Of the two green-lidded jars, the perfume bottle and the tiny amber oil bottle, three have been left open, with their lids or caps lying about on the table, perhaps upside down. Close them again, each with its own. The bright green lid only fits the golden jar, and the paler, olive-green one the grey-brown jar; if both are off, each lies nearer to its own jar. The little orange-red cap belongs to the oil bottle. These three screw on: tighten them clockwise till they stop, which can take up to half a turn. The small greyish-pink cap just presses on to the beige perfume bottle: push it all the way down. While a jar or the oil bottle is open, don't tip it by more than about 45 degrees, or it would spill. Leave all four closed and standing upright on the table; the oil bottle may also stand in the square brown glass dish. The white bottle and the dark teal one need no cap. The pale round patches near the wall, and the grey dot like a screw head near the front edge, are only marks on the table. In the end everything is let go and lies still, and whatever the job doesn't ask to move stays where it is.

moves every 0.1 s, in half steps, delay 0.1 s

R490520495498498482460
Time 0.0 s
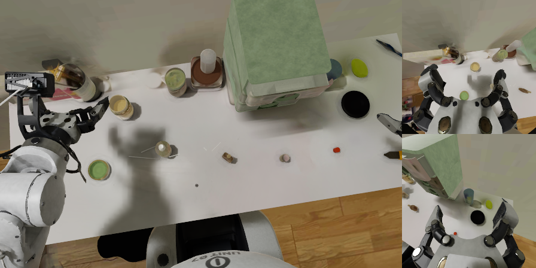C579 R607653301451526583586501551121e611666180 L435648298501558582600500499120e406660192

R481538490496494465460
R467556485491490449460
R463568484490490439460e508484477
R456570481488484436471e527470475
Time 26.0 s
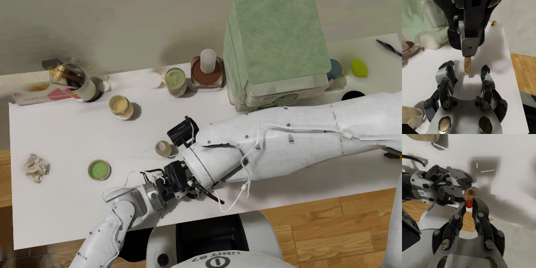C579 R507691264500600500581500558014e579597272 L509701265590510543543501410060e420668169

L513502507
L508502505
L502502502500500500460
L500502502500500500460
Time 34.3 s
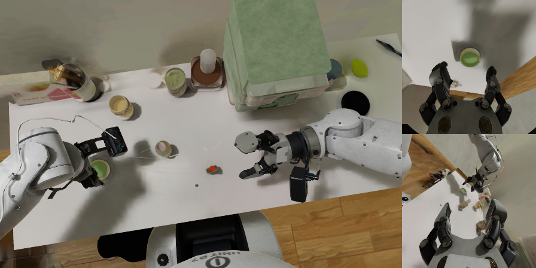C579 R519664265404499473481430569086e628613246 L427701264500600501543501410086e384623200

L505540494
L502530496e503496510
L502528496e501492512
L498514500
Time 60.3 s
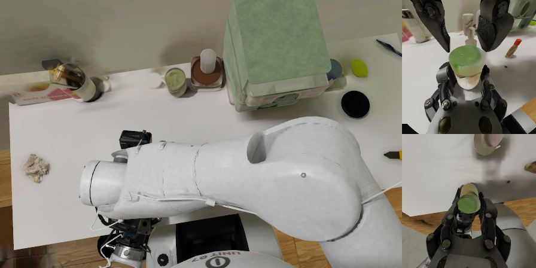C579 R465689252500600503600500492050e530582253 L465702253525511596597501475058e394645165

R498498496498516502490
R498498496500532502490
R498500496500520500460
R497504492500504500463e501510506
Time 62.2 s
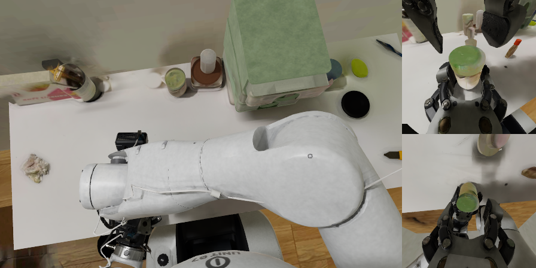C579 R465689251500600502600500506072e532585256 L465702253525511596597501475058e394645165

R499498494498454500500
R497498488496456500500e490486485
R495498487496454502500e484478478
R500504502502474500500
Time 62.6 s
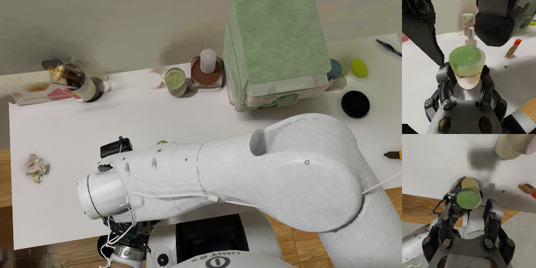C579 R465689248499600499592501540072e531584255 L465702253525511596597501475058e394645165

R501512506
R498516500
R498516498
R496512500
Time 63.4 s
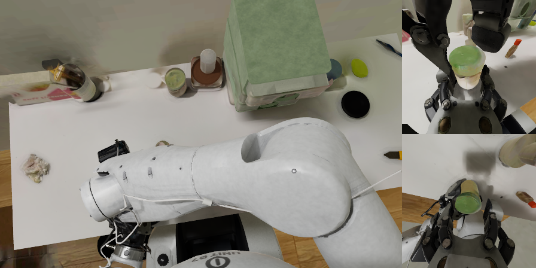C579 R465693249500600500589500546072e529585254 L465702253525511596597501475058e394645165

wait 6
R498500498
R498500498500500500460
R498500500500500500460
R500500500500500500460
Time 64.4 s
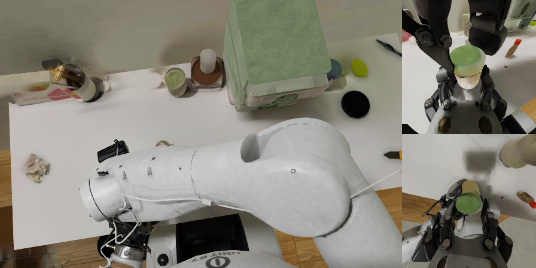C579 R464693249500600500589500546060e529585254 L465702253525511596597501475058e394645165

R500500500500500500460
R500500500500500500460
R500500500500500500460
hold
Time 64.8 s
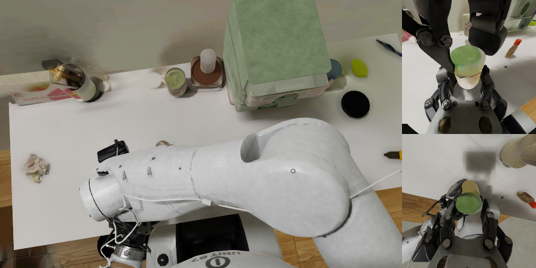C579 R464693249500600500589500546059e529585254 L465702253525511596597501475058e394645165

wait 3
R500500500500508500490
R500500500500516500490
R500500500500500500490
R500500500500500500490
hold
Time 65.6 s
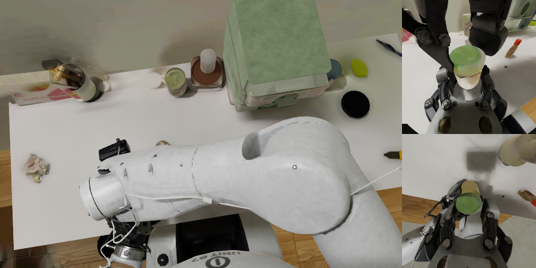C579 R464693249500600500591500542059e530586255 L465702253525511596597501475058e394645165

hold
hold
hold
R500500500500500500517 L500500500500500500531
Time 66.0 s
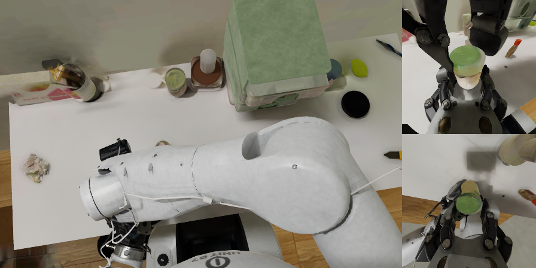C579 R464693249500600500591500541059e530586255 L465702253525511596597501475058e394644164

R500500500500500500517 L500500500500500500531
R500466500500500500514 L493494471500500500526
R500432500 L486490442500500500508
R498424504e512442477 L480484418
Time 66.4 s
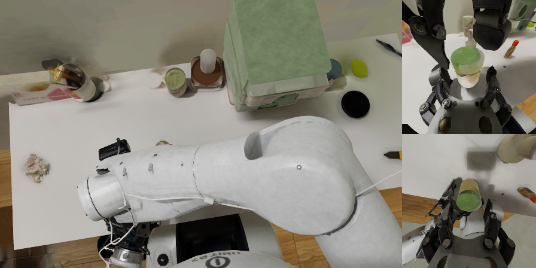C579 R465689249500600499592500540074e530583254 L465700250525509596597501475087e393643163

R500434504e507444473 L477476407
R502464504 L485472432e485452472
R500488502 L492472459e490462481
L493480485
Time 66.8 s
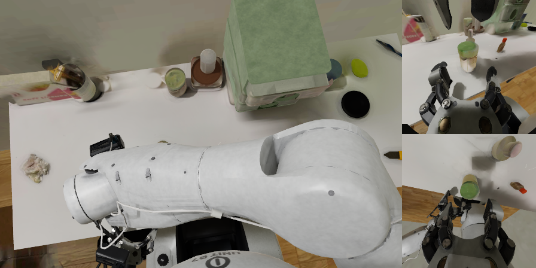C579 R464678249499600500592501540074e532575251 L461695235525510596597501475087e390634159

Re495490489 L497494494
Re495492489
R504500504
hold
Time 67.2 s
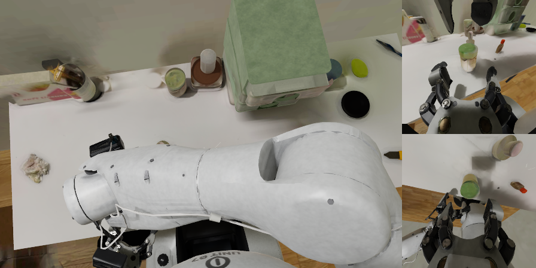C579 R464678249499600500591501540074e532574250 L461693234525510596597501475087e389632158

hold
hold
hold
hold
hold
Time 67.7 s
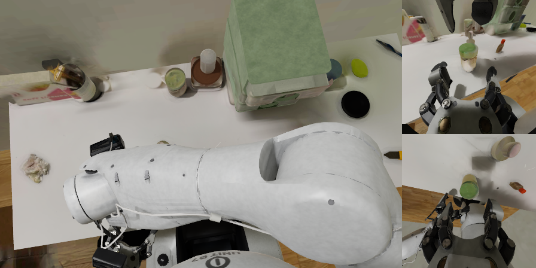C579 R464678249500600500591500540074e532574250 L461693234525511596597501475087e389631158

hold
hold
hold
hold
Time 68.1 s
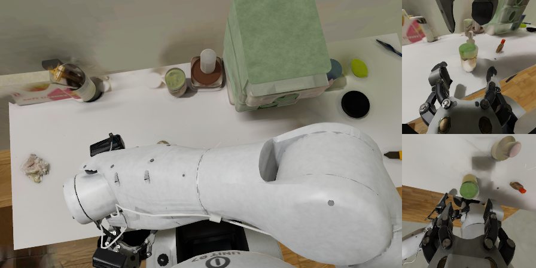C579 R464678249500600500591500540074e532574249 L461693234525511596597501475087e389631158

hold
hold
hold
hold
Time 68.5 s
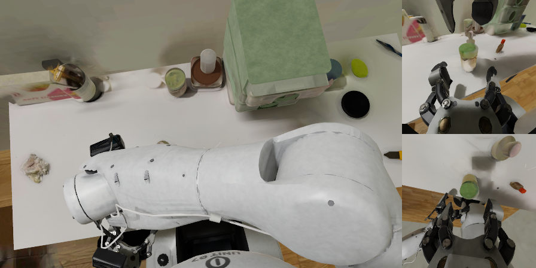C579 R464678249500600500591500540074e532574249 L461693234525511596597501475087e389631158

hold
hold
hold
hold
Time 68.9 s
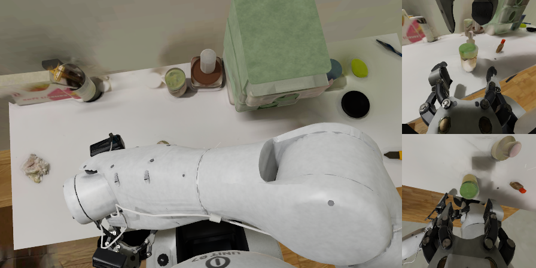C579 R464678249500600500591500540074e532574249 L461693234525511596597501475087e389631158

done
